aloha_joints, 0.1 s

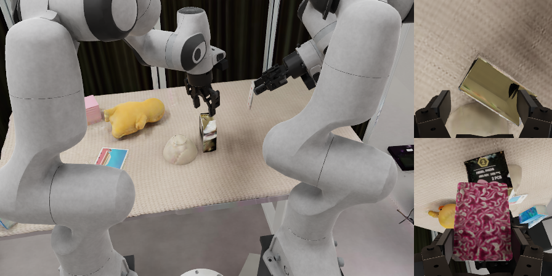R joints -37 14 14 -127 51 104 11, 485 -260 193, 2 85 -53, -95 18 25, 54. L joints -12 19 -22 -122 3 142 -24, 482 -87 132, -1 -11 -99, -83 -55 6, 62. Camera -478 72 870, 74 -13 -66, -17 -99 0
[-0.212, 0.333, -0.378, -2.125, 0.048, 2.485, -0.415, 0.73, -0.650, 0.246, 0.252, -2.210, 0.891, 1.814, 0.194, 0.63]

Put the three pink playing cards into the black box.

[-0.134, 0.268, -0.447, -2.204, -0.018, 2.513, -0.121, 0.73, -0.679, 0.304, 0.259, -2.200, 0.946, 1.726, 0.022, 0.64]
